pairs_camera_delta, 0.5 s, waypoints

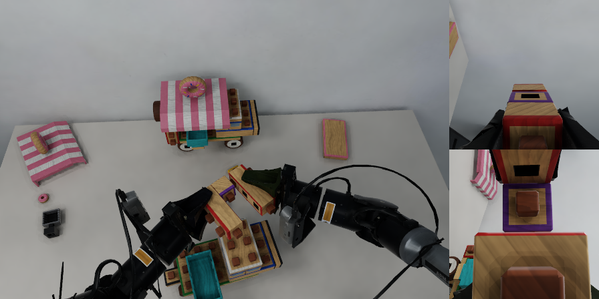R 47 62 627, -91 -25 33, -10 -63 -77, 31. L -33 92 614, 63 -64 43, -11 -63 -77, 31. Camera 800, 0 -54 -84

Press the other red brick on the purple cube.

R: position x=-5 y=+4 z=-4 rotation rx=+0.4 ry=-0.6 rz=-0.6 grip=-31 | L: position x=+0 y=+0 z=+0 rotation rx=+0.0 ry=+0.0 rz=+0.1 grip=-31
